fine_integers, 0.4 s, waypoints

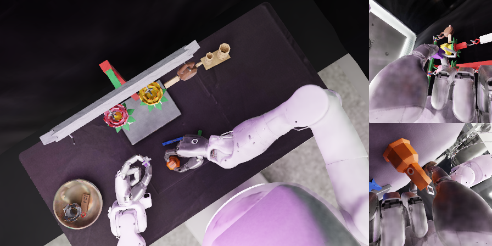R 341 101 61, -9 76 -64, -99 -11 1, 30, tips -51 -74 196, -48 -114 196, -27 -77 97, -7 -80 91, 11 -88 81. L 397 150 240, 10 -98 19, 99 7 -14, 12, tips -45 84 190, -45 105 190, -27 77 97, -6 80 92, 12 87 83. Camera 379 24 1045, 6 -5 -100, -58 -81 0
34135,10064,6138,-18052,16203,8553,2984,-5148,-7416,19595,-4823,-11373,19645,-2703,-7723,9664,-666,-7986,9080,1107,-8780,8087,39725,15030,23965,9355,11932,-13240,1225,-4460,8429,18967,-4474,10500,19041,-2724,7707,9706,-641,8027,9233,1204,8738,8320

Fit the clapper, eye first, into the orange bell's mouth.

34122,10077,6914,-17915,16216,8501,0,-4841,-7954,19385,-4599,-10807,19465,-2711,-7734,9650,-663,-7982,9086,1104,-8783,8084,39725,15016,23983,9362,11929,-13239,0,-4465,8418,18974,-4474,10501,19041,-2723,7707,9706,-645,8034,9224,1204,8738,8320
